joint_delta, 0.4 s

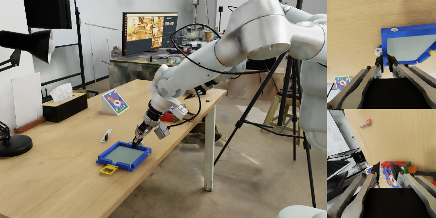R joints 52 66 -111 114 -78 32 -57, 585 -134 82, 79 -10 -60, -54 34 -77, 32. L joints -47 -33 103 -95 52 -24 32, 598 337 22, 51 1 -86, -1 100 0, 11. Camera 121 1120 484, 40 -86 -33, -91 -42 0

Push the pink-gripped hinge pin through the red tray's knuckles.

R579560383469385535664499 L466522493473489470521512
